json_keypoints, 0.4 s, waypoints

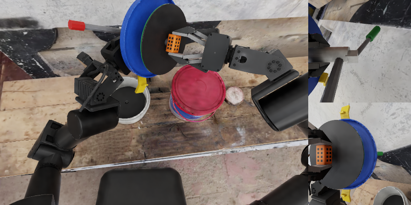R 439 -86 474, 42 86 -29, -75 14 -65, 42. L 511 2 419, 79 -61 4, 25 39 88, 30. Camera 151 -4 865, 33 -6 -94, -2 -100 5
{"right": {"points": [389.3, -189.7, 508.7, 462.2, -90.5, 494.2, 416.1, -81.8, 454.0]}, "left": {"points": [416.2, 74.9, 413.5, 517.7, 11.9, 440.9, 505.2, -7.8, 396.8]}}

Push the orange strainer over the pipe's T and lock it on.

{"right": {"points": [391.6, -187.8, 508.2, 471.9, -90.6, 500.1, 413.2, -78.6, 448.5]}, "left": {"points": [418.6, 77.5, 412.7, 517.2, 9.8, 426.6, 512.2, 1.8, 408.9]}}
